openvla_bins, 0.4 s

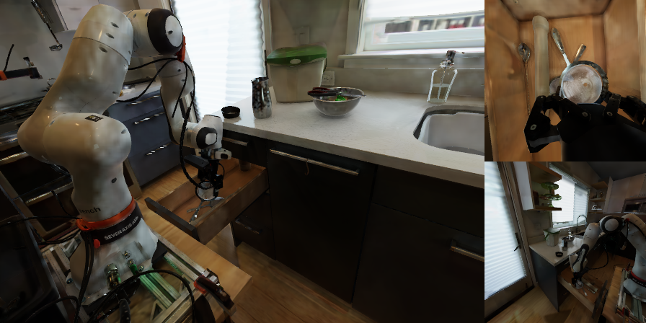R -151 141 1080, -9 95 30, -70 -27 66, 85. Camera 370, -13 -86 -50

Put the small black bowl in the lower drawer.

128 128 128 128 128 128 255
